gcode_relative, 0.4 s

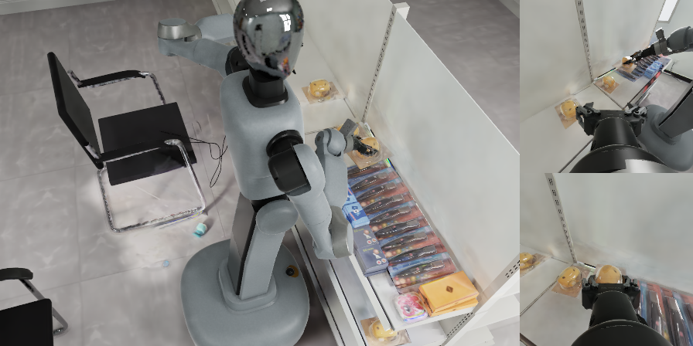R 461 133 131, 77 29 -57, 35 -94 0, 73. L 259 503 212, 53 -52 -67, -70 -72 -1, 102. Camera -308 -945 1432, 19 62 -76, 96 -29 0

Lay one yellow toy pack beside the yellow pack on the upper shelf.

T1 G91 G1 X6.2 Y42.1 Z-17.0 A0.1 B0.0 C-2.8 S65.6
